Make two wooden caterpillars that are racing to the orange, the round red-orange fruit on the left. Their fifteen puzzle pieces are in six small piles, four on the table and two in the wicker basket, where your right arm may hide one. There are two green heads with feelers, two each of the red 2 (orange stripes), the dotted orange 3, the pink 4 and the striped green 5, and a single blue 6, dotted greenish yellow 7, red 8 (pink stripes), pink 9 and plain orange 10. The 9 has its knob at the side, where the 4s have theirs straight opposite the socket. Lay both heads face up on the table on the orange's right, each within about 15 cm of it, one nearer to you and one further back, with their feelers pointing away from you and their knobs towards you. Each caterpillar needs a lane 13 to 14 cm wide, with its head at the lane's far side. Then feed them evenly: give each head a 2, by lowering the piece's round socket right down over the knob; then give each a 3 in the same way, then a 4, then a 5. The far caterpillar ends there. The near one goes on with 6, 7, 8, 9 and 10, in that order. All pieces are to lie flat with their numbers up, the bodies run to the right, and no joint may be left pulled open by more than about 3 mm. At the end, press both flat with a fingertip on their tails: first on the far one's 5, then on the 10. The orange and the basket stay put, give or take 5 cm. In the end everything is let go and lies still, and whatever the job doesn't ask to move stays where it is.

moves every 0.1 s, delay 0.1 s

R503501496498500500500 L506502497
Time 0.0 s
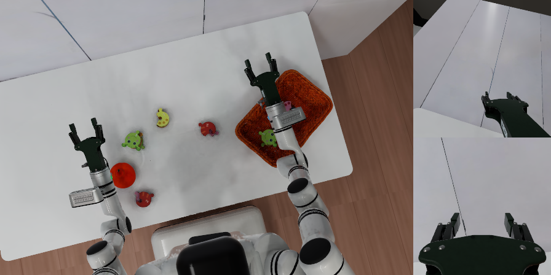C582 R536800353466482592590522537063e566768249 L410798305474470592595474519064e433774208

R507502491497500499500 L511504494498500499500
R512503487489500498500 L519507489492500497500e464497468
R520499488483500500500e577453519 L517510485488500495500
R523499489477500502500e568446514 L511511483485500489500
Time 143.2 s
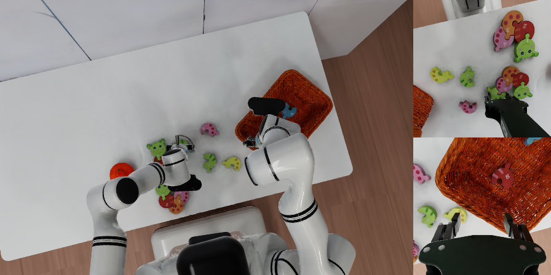C582 R539821289500600500600500490062e530690267 L478851293499597525400499499050e448731252

L500501500499500500505
hold
hold
hold
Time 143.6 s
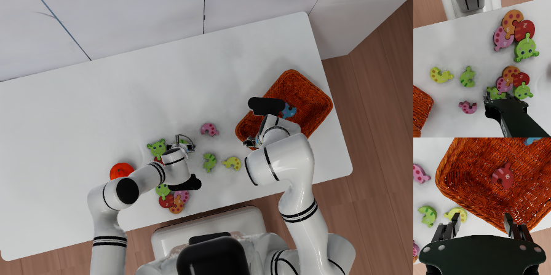C582 R539821289500600500600500490062e530690267 L478851293500597525400500500055e448732252

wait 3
L500498500
L500497501
L500495503
L500493503
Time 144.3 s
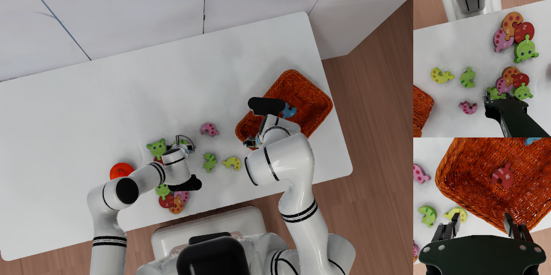C582 R539821289500600500600500490062e530690267 L479851293499597524400500499055e448731252

L500491502
L499489503
L499485504501496499500
L500481504501491498500
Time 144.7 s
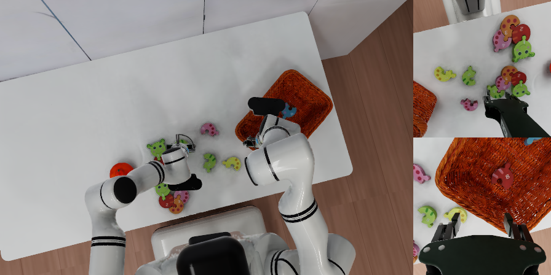C582 R539821289500600500600500490062e530690267 L479847293500597524400501496055e447728253

L503484500500481495500
L506490496499471492500
L506494495499467492509
L506496498499465492509
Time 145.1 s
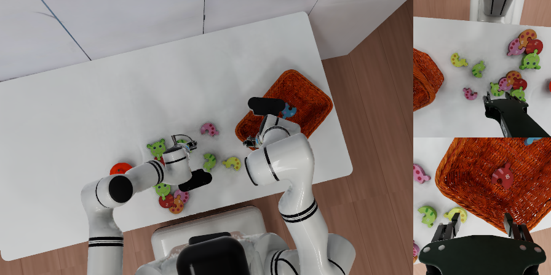C582 R539821289500600500600500490062e530690267 L481842291500597523410510457057e446725254

L506497499499466491506
L505498498499466491500
L504498497498465492500
L504498498498464492500
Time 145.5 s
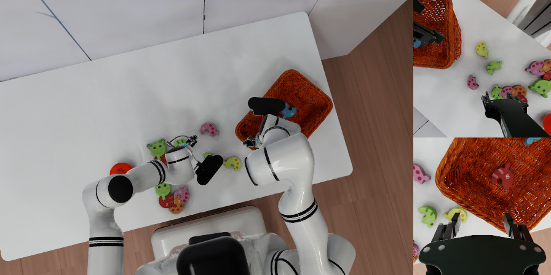C582 R539821289500600500600500490062e530690267 L484841290501598521448519417063e447725254

L505499498498464492500
L505500497498465492500
L505500497498465492500
L505499497498465492500
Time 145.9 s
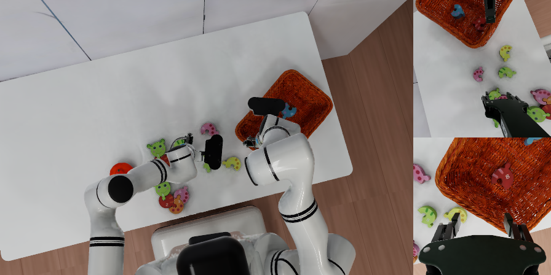C582 R539821289500600500600500490062e530690267 L486841289503598519503519402063e447725254

L505499497498465492500
L505500497497465493500
L505500497497464493500
L505500497497464493500
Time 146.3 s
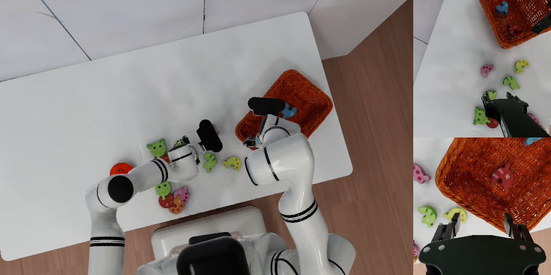C582 R539821289500600500600500490062e530690267 L488840288504598517557512419063e447726254

L505499497497465493500
L505499497497464493500e498506499
L505500497496465494500e499506499
L503501497496465495500
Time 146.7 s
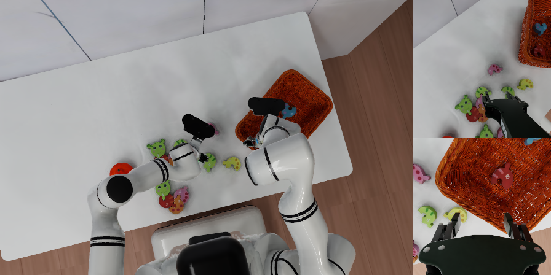C582 R539821289500600500600500490062e530690267 L490840287505599515592501461063e447727253

L505500497497464494500
L506500497497465494500
L506500498497465494500
L506500497496464495500
